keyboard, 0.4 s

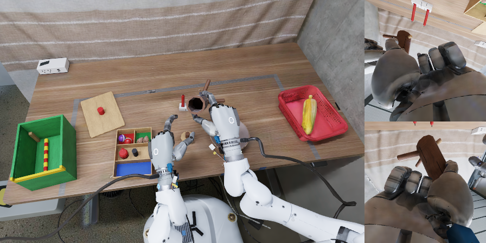R 57 609 458, -53 41 74, -39 66 -64, 57, tips -55 -130 235, -54 -201 236, -20 -142 134, 1 -143 131, 21 -149 124. L 4 656 399, 45 44 78, -71 -35 61, 70, tips -74 126 220, -74 209 220, -32 149 122, -11 150 120, 9 156 113. Camera 850, 0 84 54, 100 0 0

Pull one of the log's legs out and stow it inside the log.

R> a5 f17 s14 k17 e3 j20 x43 L> z3
